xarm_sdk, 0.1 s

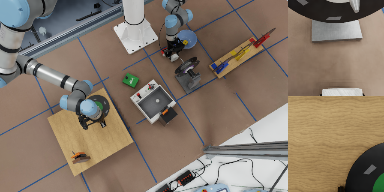R 484 -511 114, 3 1 -100, -100 0 -3, 0. L 318 144 36, 39 -3 -92, -7 -100 0, 61. Camera 787 -377 1445, -22 13 -97, 50 86 0
right.set_servo_cartesian([484.1, -511.2, 113.8, -178.2, 0.3, -90.1])
right.set_gripper_position(0)
left.set_servo_cartesian([317.6, 143.7, 36.2, 179.9, -22.8, -3.9])
left.set_gripper_position(588)

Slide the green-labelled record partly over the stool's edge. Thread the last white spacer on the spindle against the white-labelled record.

right.set_servo_cartesian([450.9, -510.5, 113.9, -178.2, 0.3, -90.0])
left.set_servo_cartesian([317.6, 143.7, 36.3, 179.9, -22.8, -3.9])
left.set_gripper_position(204)
